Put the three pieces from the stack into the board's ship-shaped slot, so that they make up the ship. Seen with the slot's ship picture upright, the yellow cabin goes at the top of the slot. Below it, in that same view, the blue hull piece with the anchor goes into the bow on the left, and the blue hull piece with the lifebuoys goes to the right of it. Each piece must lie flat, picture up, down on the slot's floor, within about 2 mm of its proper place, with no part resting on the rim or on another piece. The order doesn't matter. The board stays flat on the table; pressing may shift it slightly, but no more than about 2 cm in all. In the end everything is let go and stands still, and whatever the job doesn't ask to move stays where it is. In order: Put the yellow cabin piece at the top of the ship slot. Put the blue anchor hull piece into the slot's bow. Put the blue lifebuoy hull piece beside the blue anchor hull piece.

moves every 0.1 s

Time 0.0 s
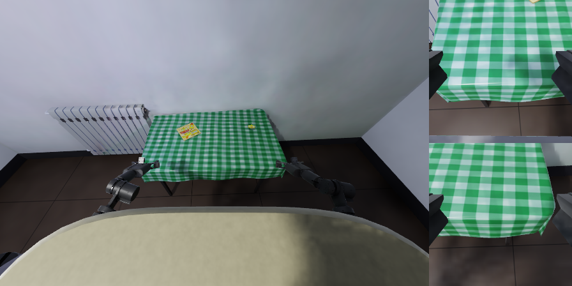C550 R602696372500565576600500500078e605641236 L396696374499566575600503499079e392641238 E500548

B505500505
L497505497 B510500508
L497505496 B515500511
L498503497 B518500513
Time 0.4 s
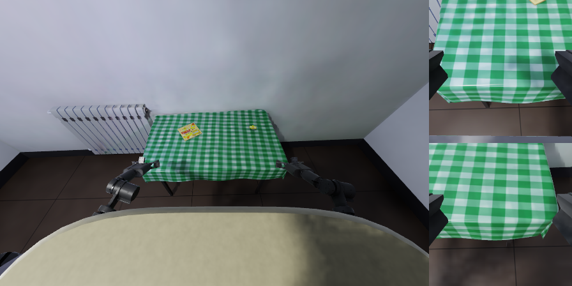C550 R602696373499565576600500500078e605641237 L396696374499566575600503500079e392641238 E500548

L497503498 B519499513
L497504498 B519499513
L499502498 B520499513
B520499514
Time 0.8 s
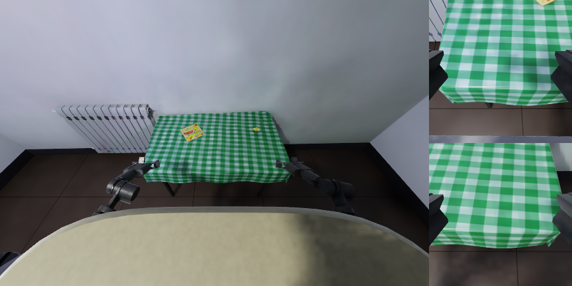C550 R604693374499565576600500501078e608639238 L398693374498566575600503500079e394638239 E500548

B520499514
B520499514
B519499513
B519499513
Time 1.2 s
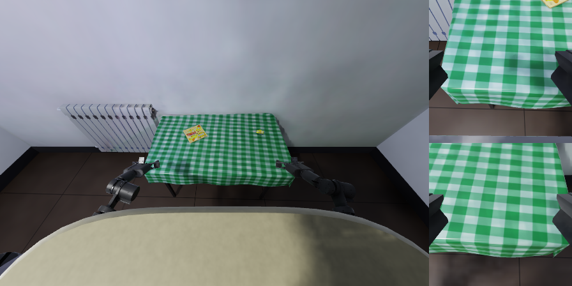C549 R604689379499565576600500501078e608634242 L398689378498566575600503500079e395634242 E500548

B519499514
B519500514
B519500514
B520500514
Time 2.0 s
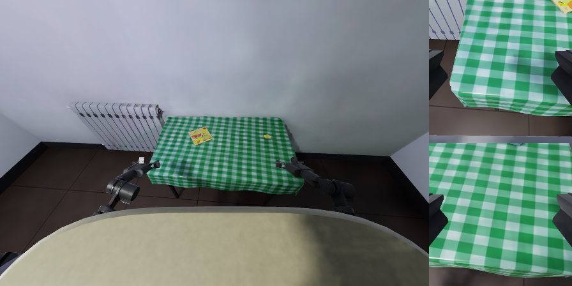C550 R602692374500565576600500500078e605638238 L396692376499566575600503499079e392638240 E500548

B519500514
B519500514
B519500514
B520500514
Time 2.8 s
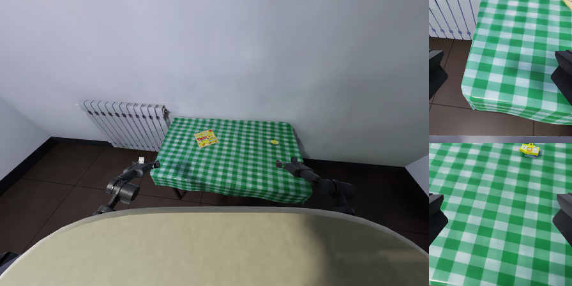C550 R604690373500565576600500500078e607636236 L399690375499566575600503499079e393636240 E500548

B519500514
B519500514
B519500514
B519500514
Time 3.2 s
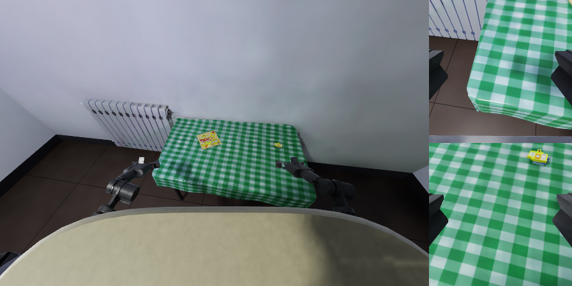C550 R602695371500565576600500500078e605641235 L396696373499566575600503499079e391641237 E500548

B520500514
B520500514
B520500513
B520500513
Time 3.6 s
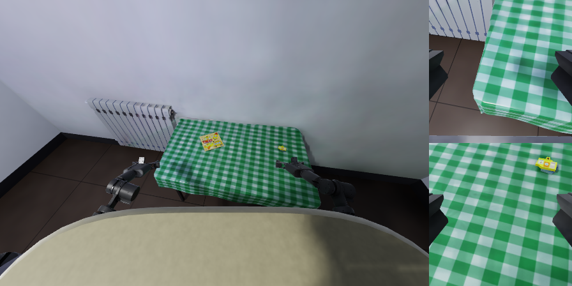C550 R605692376499565576600500501078e610637239 L400692375498566575600503500079e396637240 E500548

B520500513
B520501514
B519501514
B519500514
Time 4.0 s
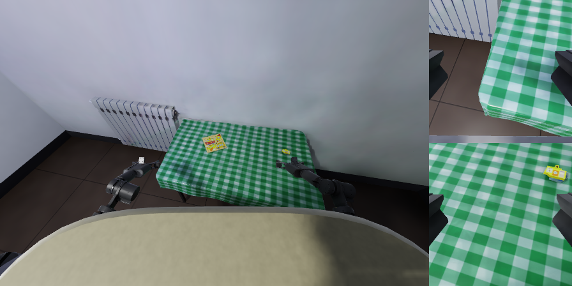C549 R605691376500565576600500500078e608636239 L399691377499566575600503499079e395636241 E500548

B519500514
B520500514
B520500514
B520500513
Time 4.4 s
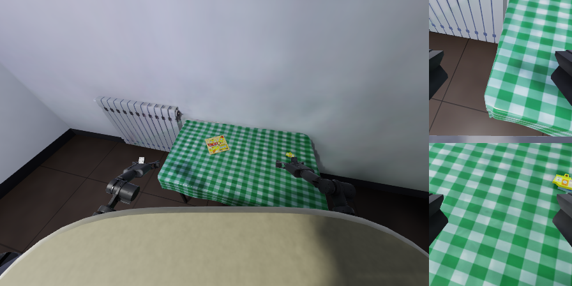C550 R604693373500565576600500500078e607639237 L398694375499566575600503499079e393639240 E500548

B520500513
B519500513
B519500514
B519500514
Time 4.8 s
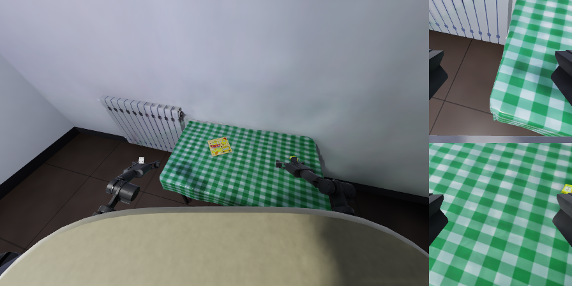C550 R599691377499565576600500501078e603636241 L394691377498566575600503500079e390636241 E500548

B520500514
B520500514
B520500514
B520500513
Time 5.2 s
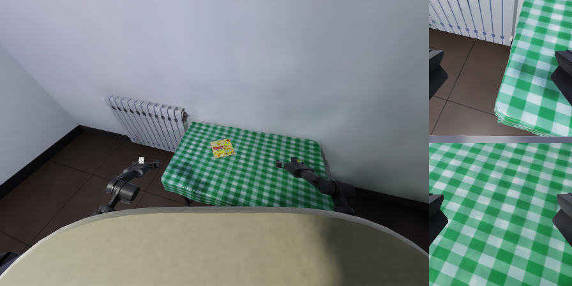C550 R605698376499565576600500500078e608643239 L399698377499566575600503500079e395643241 E500548

B520500513
B520500513
B520500514
B519500514
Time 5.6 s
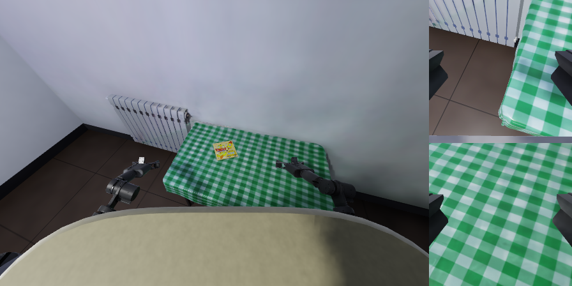C549 R605693379498565576600500502078e610639243 L399694377497566575600503501079e397639241 E500548

B519500514
B519500514
B519500514
B520500513
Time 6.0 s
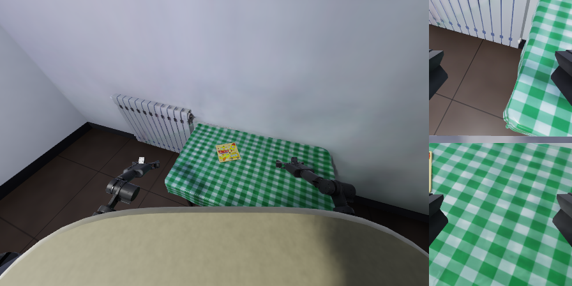C550 R609688375499565576600500501078e613633239 L403688375498566575600503500079e400633240 E500548

B520500513
B520500513
B520499514
B520499514
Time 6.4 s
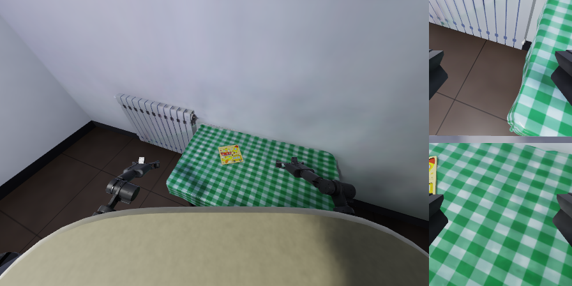C550 R604691373500565576600500500078e606637237 L398692375499566575600503499079e393637239 E500548

B520499514
B520500514
B519500514
B519500514
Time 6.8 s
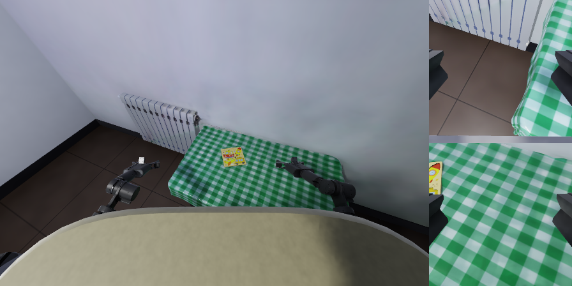C550 R607695374499565576600500500078e610640238 L401695375499566575600503500079e397640239 E500548

B519500513
B520500513
B520500513
B520500514
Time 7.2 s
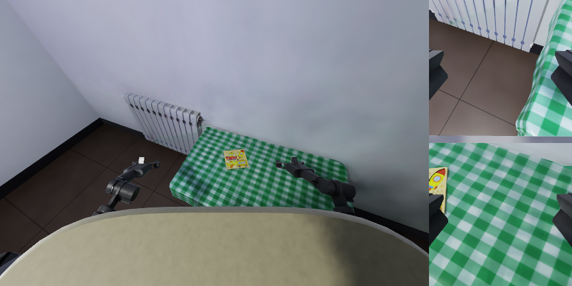C550 R603696375499565576600500500078e606641238 L397696375498566575600503500079e393641240 E500548

B520500514
B520500514
B520500514
B520499513
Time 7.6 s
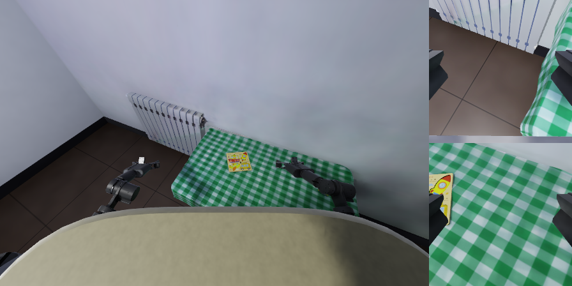C550 R606692375500565576600500499078e608637238 L400692378499566575600503498079e395637242 E500548

B519499513
B519499514
B519500514
B520500514
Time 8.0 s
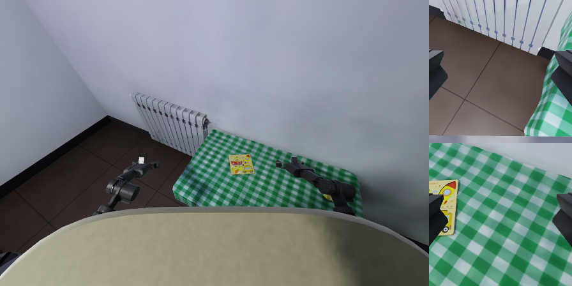C550 R602694375499565576600500501078e606640239 L396694376498566575600503500079e393639240 E500548

B520500514
B520500514
B520500513
B520500513
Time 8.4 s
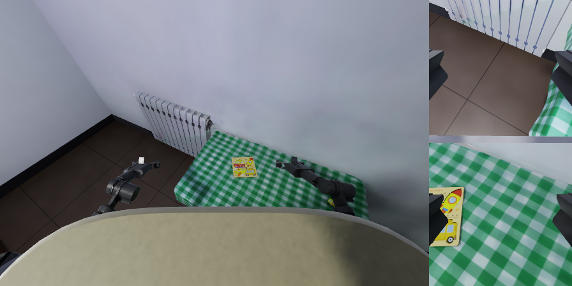C550 R599693377500565576600500500078e602639241 L393694378499566575600503499079e389639243 E500548

B520499513
B520499513
B519499514
B519500514
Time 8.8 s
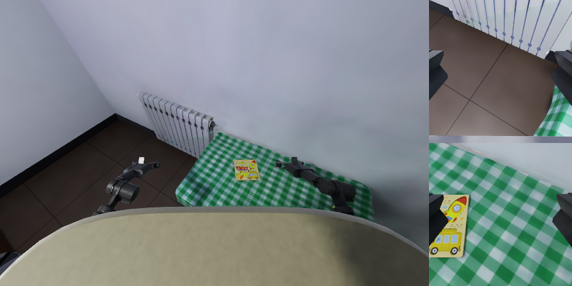C550 R603692374500565576600500500078e606637238 L397692376499566575600503499079e392637241 E500548

B519500514
B520500514
B520500514
B520499514
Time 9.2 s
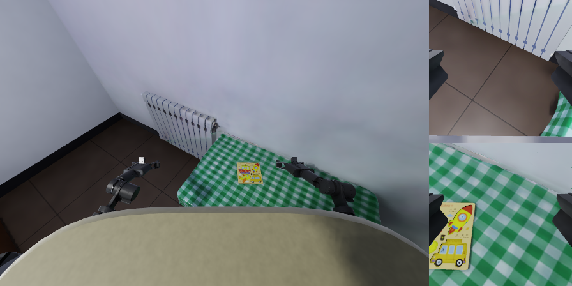C550 R604692374500565576600500499078e606638237 L399692377500566575600503498079e393638242 E500548

B520499513
B520499513
B520500513
B520500514
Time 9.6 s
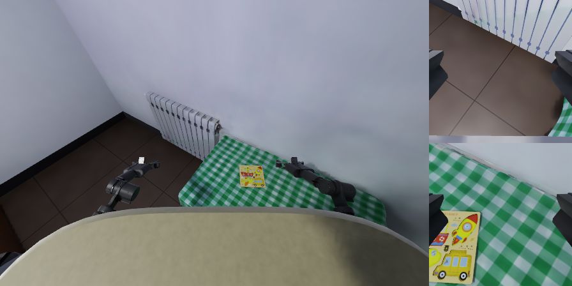C550 R604692375500565576600500500078e607637239 L398692376499566575600503499079e394637241 E500548

B519500514
B519499514
B519499514
B520499514
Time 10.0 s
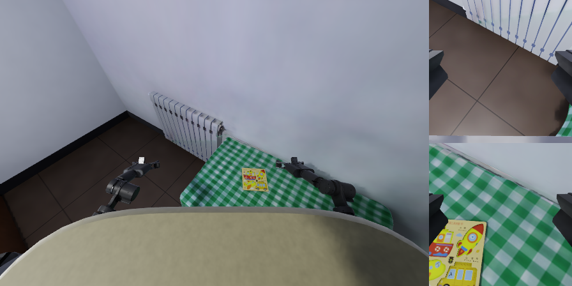C551 R598693371500565576600500499078e600638235 L392693374499566575600503499079e387638238 E500548

B520500514
B520500513
B520500513
B520499513
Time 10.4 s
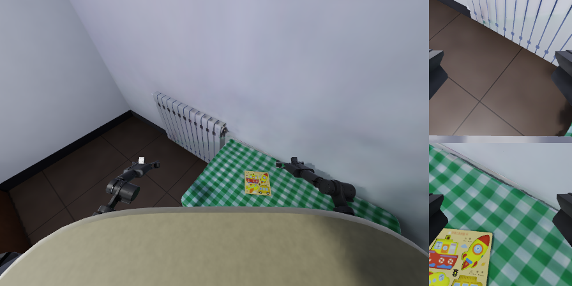C550 R604693377500565576600500500078e607639240 L398693378499566575600503499079e394638243 E500548

B520499514
B520499514
B519500514
B519500514
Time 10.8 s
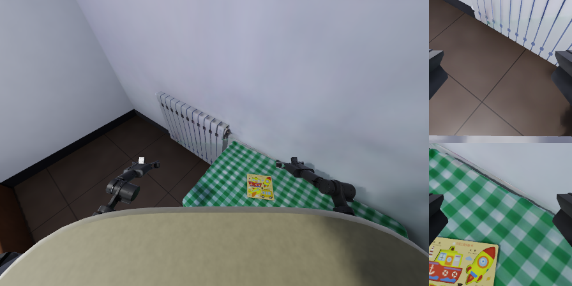C550 R603690371500565576600500500078e606635235 L397690373499566575600503499079e392635237 E500548

B519500514
B520499514
B520499513
B520499513
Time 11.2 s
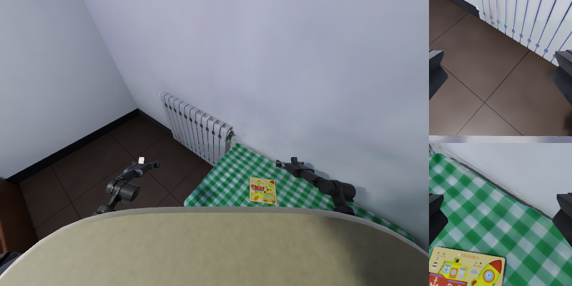C550 R605692372500565576600500500078e608638235 L399692374499566575600503499079e394637238 E500548

B520499513
B515499510
B510500506
B505500503
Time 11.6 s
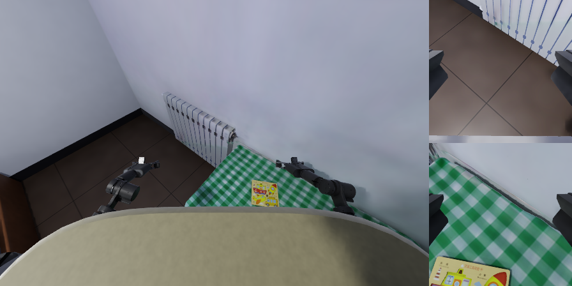C550 R603693375500565576600500500078e605639239 L397694377499566575600503499079e392639241 E500548

hold
hold
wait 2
R500508500e500507500 L500507500e500507500
R500514500e500514500 L500514500e500514500
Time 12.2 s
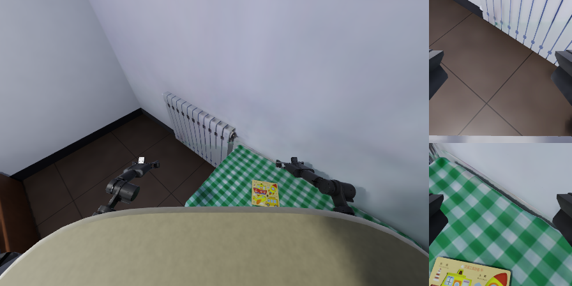C550 R603694375500565576600500500078e605640239 L397694377499566575600503499079e392640241 E500548

R500518500e500518500 L500518501e500518501
R500518500e500518500 L500518500e500518500
R500518500e500518500 L500518500e500518500
R500518500e500518500 L500518500e500518500
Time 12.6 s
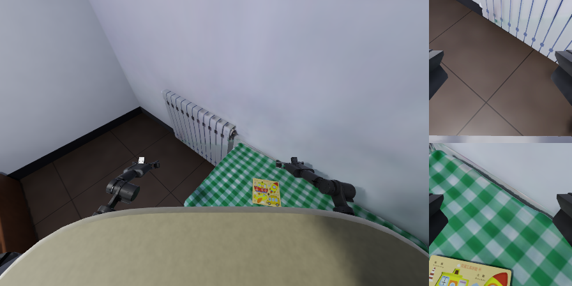C550 R601692371500565576600500500078e603638235 L395692373499566575600503499079e390638238 E500548

R500518500e500518500 L500518500e500518500
R500518500e500518500 L500518500e500518500
R500518500e500518500 L500518500e500518500
R500517500e500518500 L499518500e500518500
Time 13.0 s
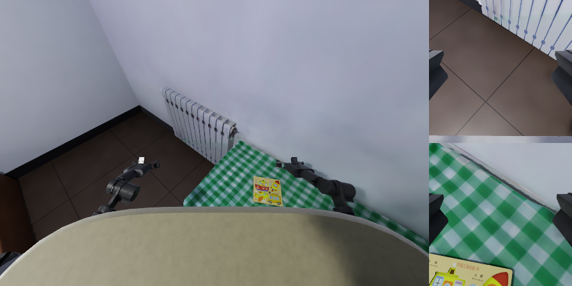C550 R605694372500565576600500500078e607640236 L399694375499566575600503499079e394639239 E500548

R500518500e500518500 L500518500e500518500
R500518500e500518500 L500518500e500518500
R500518500e500518500 L500518500e500518500
R500518500e500518500 L500518500e500518500
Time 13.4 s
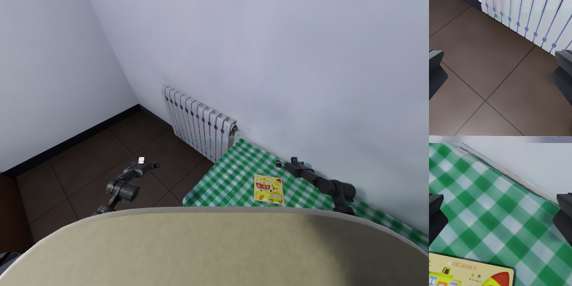C550 R602693374501565576600500499078e604639238 L396694378500566575600503498079e390639242 E500548

R500518500e500518500 L500518500e500518500
R500518500e500518500 L500518500e500518500
R500518500e500518500 L500517500e500517500
R500518500e500517500 L500518500e500517500
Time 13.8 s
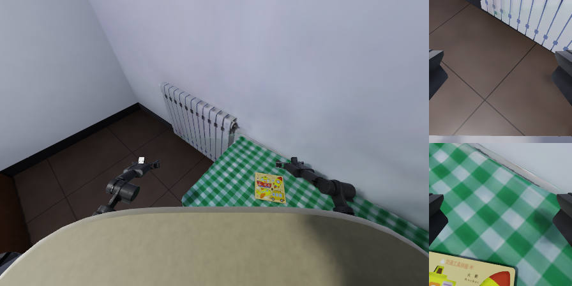C550 R605693371500565576600500499078e606639235 L399693375499566575600503498079e393638239 E500548

R500518500e500518500 L500518500e500518500
R500517500e500518500 L500518500e500518500
R500518500e500518500 L500518500e500518500
R500518500e500518500 L500518500e500518500
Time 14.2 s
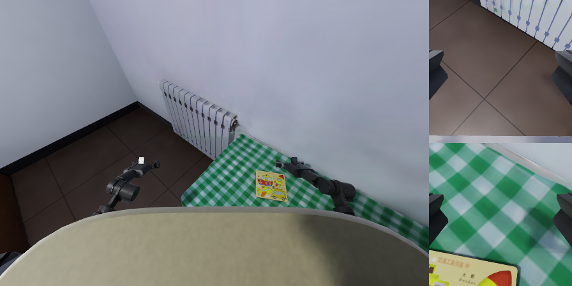C550 R604691375500565576600500500078e607636238 L398692376499566575600503499079e394636240 E500548

R500512500e500512500 L500512500e500512500
R500506500e500506500 L500506500e500506500
R500502500e500503500 L500503500e500503500
R500503500e500504500 L500503500e500504500
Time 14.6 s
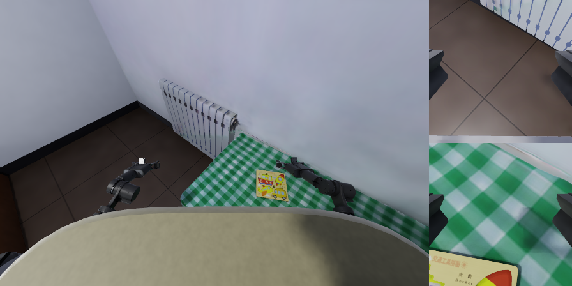C550 R608694370500565576600500500078e610638233 L402694371499566575600503499079e397638236 E500548

R500503500e500505500 L500503500e499505500
R500503500e501506500 L500502500e499506500
R500503500e501505500 L499503500e500505500
R500502500e500504500 L499503500e500504500
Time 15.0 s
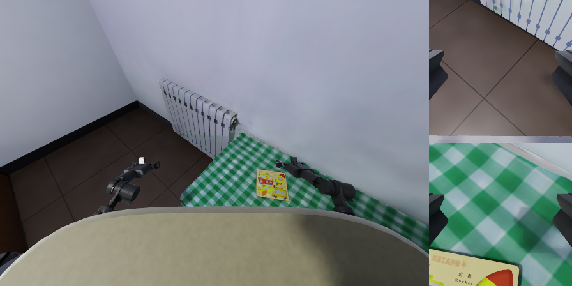C550 R604692374500566576600500500078e606637238 L398693376499566575600503499079e393637241 E500548

R500503500e500505500 L500503500e500505500
R500503500e500506500 L500503500e500506500
R500503500e500504500 L500503500e500504500
R500503500e500503500 L500503500e500503500
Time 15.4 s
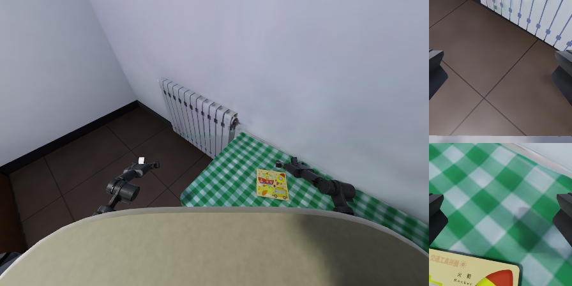C550 R604692374500565576600500500078e606637238 L398693376499566575600503499079e393637241 E500548

R500503500e500504500 L500503500e500504500
R500503500e500505500 L500503500e500505500
R500503500e501506500 L500503500e499506500
R500503500e500505500 L500503500e499505500
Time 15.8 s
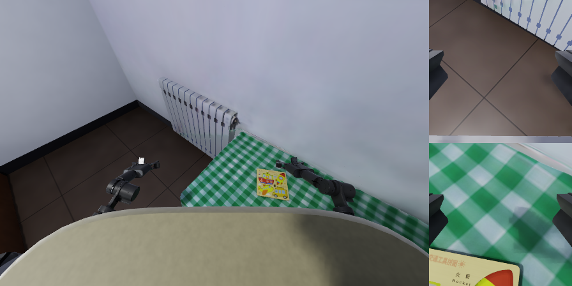C550 R603693373500565576600500500078e606638236 L396694373498566575600503500079e393638238 E500548

Re500502500 Le500502500
Re500502500 Le500502500
Re500502500 Le500502500
Re500502500 Le500502500
Re501502500 Le500502500
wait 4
R504500495
R508500491499501500500
R518501479497503501500
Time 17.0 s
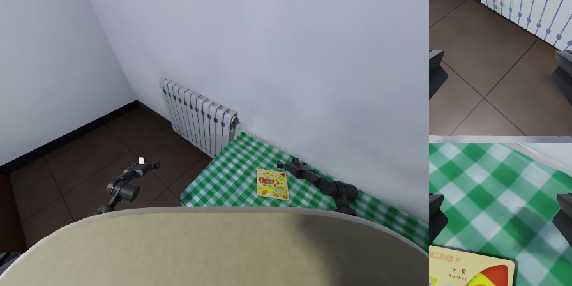C550 R605692370500566575600500499078e608638234 L396694373498566575600503500079e393638238 E500548

R525500469496504502500
R533500460495505502500
R537499455493506503500
R538500452492507504500
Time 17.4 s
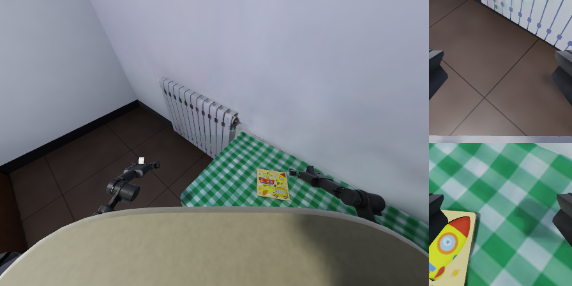C550 R619692353503572569600504491078e615636223 L397694373498566575600503499079e393638238 E500548

R538499453492508504500
R538500453491509503500
R538500453490509503500
R538500452490509504500
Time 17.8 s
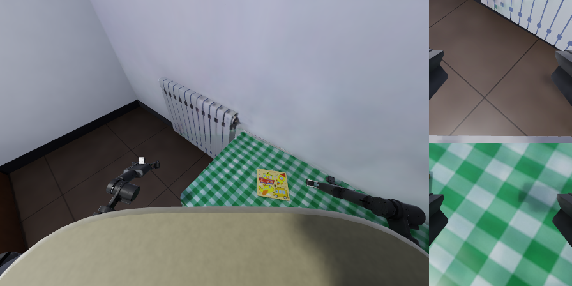C550 R635691334507581558597507477078e623633214 L397694373498566575600503499079e393638238 E500548

R539499453490510505500
R538500453489510505500
R538500453489510504500
R538501453489511504500e513493491
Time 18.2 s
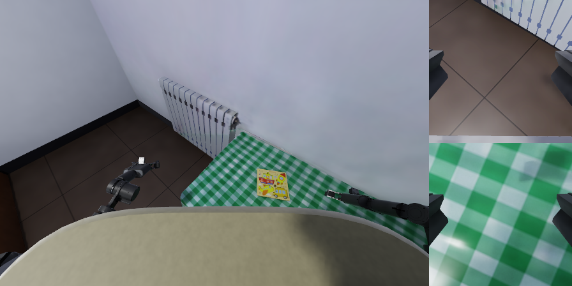C550 R651691314509590543592509462078e630629209 L397694373498566575600503499079e393638238 E500548

R538501453489511505500e514492493
R538502453490511505500
R538502454490510505500
R537503453489510505500
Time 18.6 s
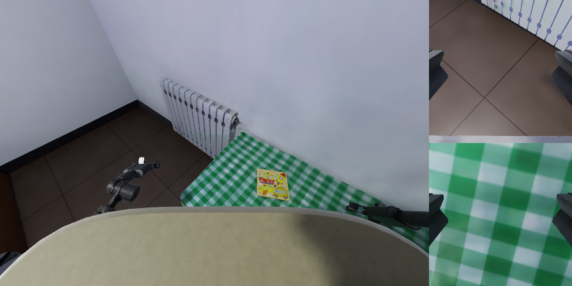C550 R668692294508596527584508446078e637624206 L397694373498566575600503499079e393638238 E500548

R537502454490510504500
R538503454491509504500e523481490
R538504453491509504500e524479489
R538503453491508503500
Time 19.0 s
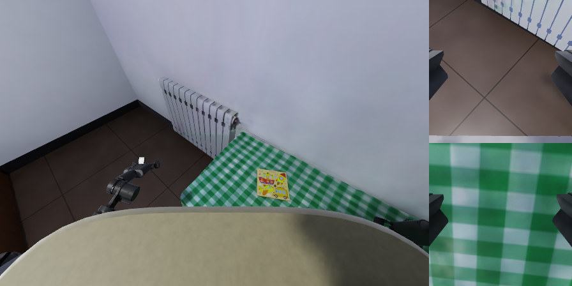C550 R684694274505599513575505434078e645617203 L397694373498566575600503499079e393638238 E500548

R538503454491508503500
R535503457493507503500
R532503460494505503500e518479492
R526503467496504502500e517479491
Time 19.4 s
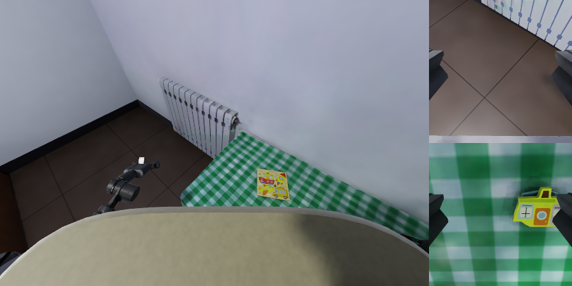C550 R698695256501600503568501427078e652611201 L397694374498566575600503499079e393638238 E500549

R522501474497502501500
R514501482
R508501490499501500500
R503501496
